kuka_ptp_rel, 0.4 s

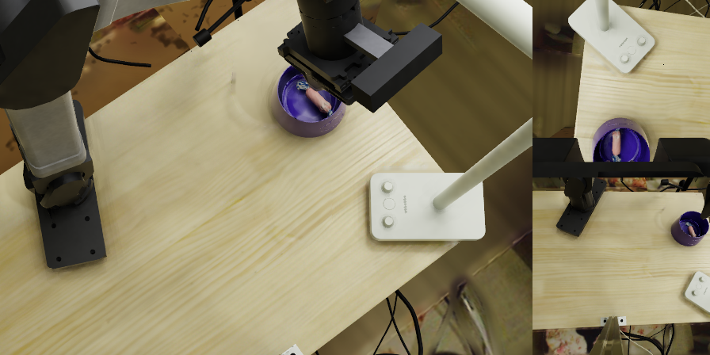R joints 12 101 77 -63 23 71, 318 40 91, 14 -38 -92, -87 -49 7, 22. Camera 197 -228 853, 5 21 -98, 98 -21 0

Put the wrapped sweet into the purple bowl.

PTP_REL {A1 0.06, A2 0.01, A3 1.45, A4 -1.77, A5 0.07, A6 0.09}
GRIP(39.3)
